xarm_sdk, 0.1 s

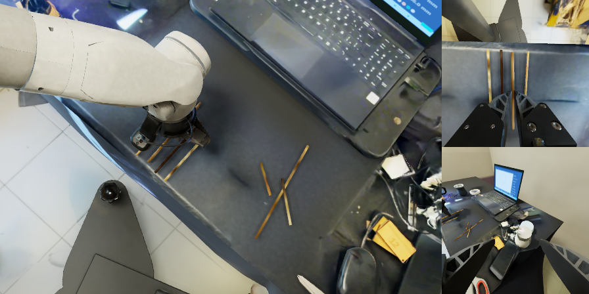R 250 -417 250, 76 26 -60, 35 -94 3, 82. L 377 143 23, 1 0 -100, 35 94 0, 4. Camera 138 50 862, 27 1 -96, 32 -94 8
right.set_servo_cartesian([250.1, -416.9, 249.8, 177.4, -53.1, 22.3])
right.set_gripper_position(850)
left.set_servo_cartesian([377.1, 142.9, 23.0, 179.7, 0.5, 159.8])
left.set_gripper_position(36)

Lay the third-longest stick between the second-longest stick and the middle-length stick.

left.set_servo_cartesian([372.7, 147.6, 13.5, 180.2, 0.2, 158.5])
left.set_gripper_position(0)
